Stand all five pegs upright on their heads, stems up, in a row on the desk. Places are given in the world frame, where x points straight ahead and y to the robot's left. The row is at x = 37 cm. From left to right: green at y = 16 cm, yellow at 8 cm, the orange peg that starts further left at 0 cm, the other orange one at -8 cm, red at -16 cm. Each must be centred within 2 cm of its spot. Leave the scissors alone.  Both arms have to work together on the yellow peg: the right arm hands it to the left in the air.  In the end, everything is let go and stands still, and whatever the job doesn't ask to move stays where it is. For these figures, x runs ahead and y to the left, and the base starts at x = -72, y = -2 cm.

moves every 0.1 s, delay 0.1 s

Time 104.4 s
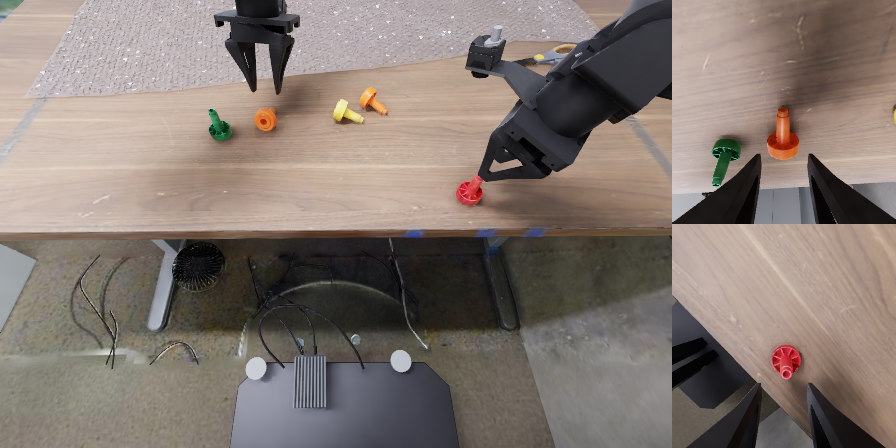C560 R547573311481597516564500576036e628508278 L472577354495595468599500486036e434500310

hold
hold
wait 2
R499513502 L500511498
R499526504 L499523496
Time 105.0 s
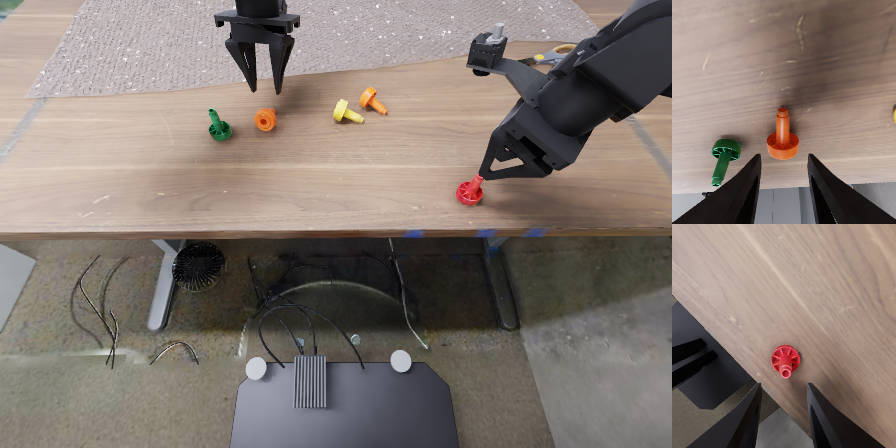C560 R547573313480596519564498577036e628508279 L472578354496595469599500486036e434501310

R499531500 L498527494
R499529500497500500500 L498528491497501500500
R497519503 L498520493
R497516502 L498513496
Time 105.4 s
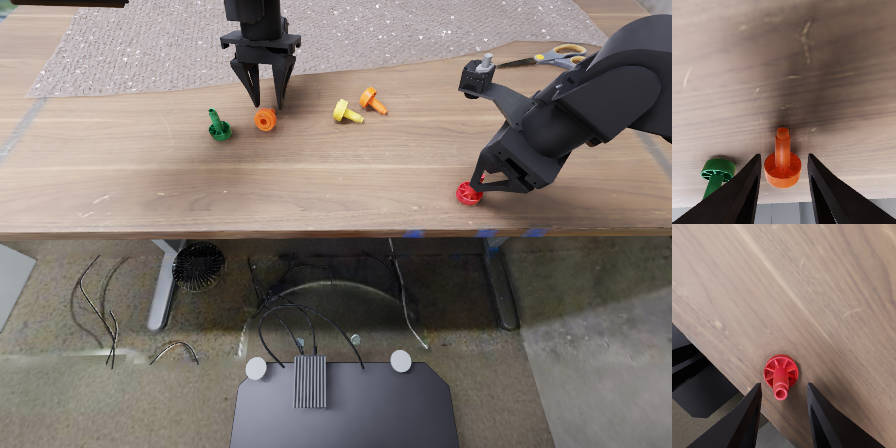C560 R548581313479596519565499576036e627511280 L472585353496595468599500486036e434504311

R497512501 L498511496
R496509501 L498511496
R496507501 L498510496
R496507501 L498509496
